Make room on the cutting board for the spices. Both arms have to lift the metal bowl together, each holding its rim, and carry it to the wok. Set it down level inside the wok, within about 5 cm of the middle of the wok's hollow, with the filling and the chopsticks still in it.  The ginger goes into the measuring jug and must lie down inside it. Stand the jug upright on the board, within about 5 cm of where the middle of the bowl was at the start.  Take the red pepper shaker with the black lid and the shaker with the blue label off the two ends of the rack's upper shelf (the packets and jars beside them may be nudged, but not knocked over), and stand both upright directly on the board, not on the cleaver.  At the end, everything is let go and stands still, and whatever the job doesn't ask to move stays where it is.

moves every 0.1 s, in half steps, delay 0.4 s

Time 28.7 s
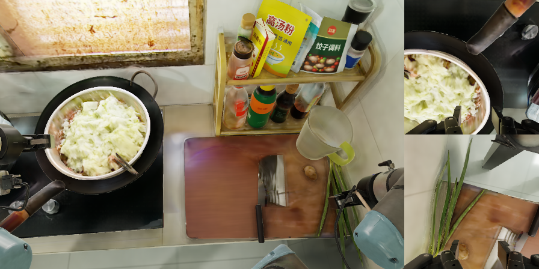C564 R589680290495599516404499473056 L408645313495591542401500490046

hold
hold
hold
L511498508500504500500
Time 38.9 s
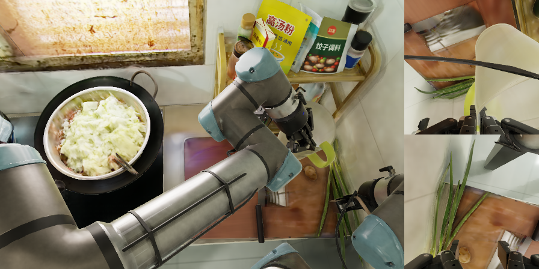C564 R590681289496598517404501472056 L569666319558579480543491590006

L292480388496530497494
L280486372495530495494
L323492393495524495494
L323496383495524493494
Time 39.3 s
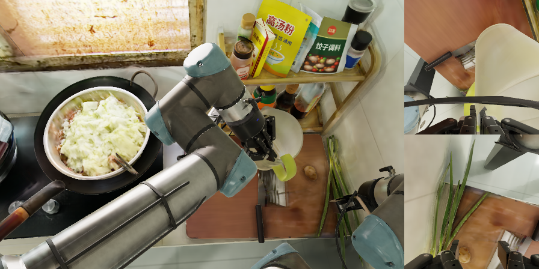C564 R590681289496598517404501472056 L540661309553580472556492583006

L344502390495522493494
L374504408497518493494
L410504432497512495494
L447504456498508498494
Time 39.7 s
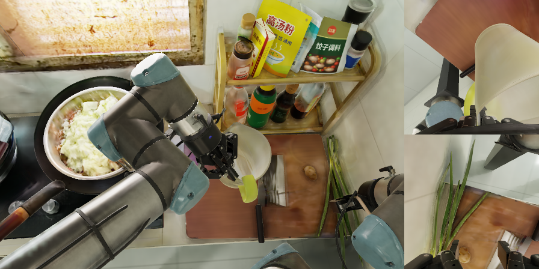C564 R590681289496598517404501472056 L516659296550579464565492576006

L471502477
L486502487
L493502493
L495502495
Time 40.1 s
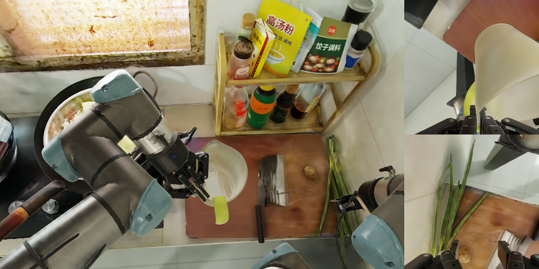C564 R590681289496598517404501472056 L500659285550577460570492570006

L496500497
hold
hold
hold
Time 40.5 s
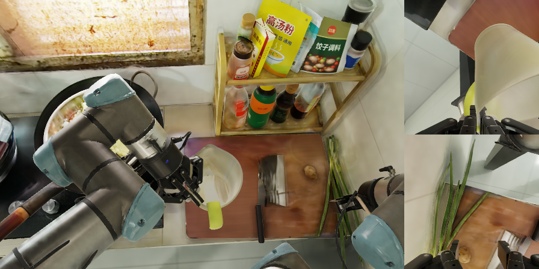C564 R590681289496598517404501472056 L498659283549577459571492569006

hold
hold
R501502504
R507512519502498500500
